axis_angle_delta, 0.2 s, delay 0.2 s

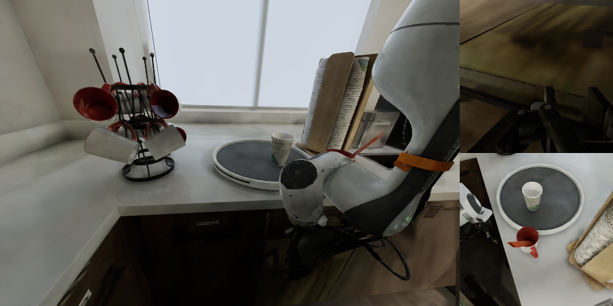R 397 67 -131, -1 -49 -87, 48 77 -43, 36. Camera 271 494 326, 74 -53 -41, -57 -82 3

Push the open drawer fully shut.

position: -5.2 1.7 0.8; rotation: 0.58 0.21 0.78 3.1; gripper: 6.4
